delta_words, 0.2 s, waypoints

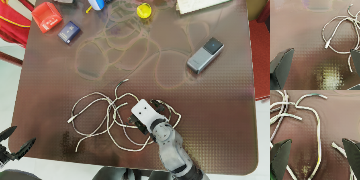R -117 659 104, -50 65 57, 75 0 66, 69. L -492 564 21, 37 58 72, 90 -4 -43, 82. Camera 727, -21 95 25, 98 22 0

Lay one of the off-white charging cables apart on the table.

R left 6 down 9 away 8 tipaway 0 close 29
